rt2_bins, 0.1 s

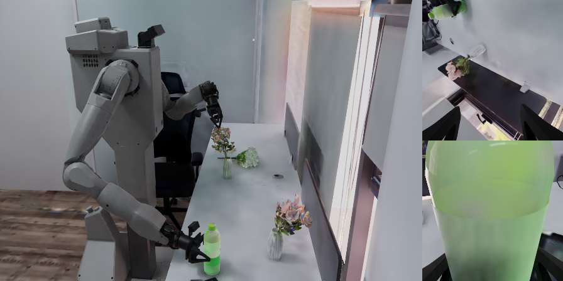R 462 -576 86, 91 -41 -5, -41 -91 -1, 74. L 430 41 412, 26 -67 -69, 13 74 -66, 59. Camera 571 -1757 980, -9 93 -34, 100 10 0

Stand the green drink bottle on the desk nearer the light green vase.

0 128 128 128 128 128 128 164 128 128 128 128 128 128 84
